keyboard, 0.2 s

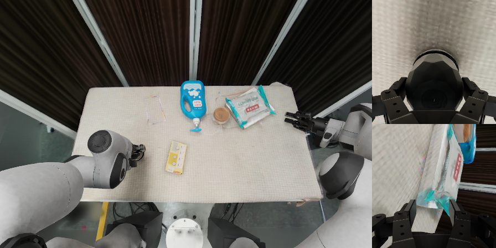R 510 838 365, -75 43 50, -37 -90 22, 44. L -244 835 191, 1 99 13, -98 4 -18, 69. Camera 908, 0 93 37, 100 0 0

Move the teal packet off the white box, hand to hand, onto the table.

R> f9 L> x40
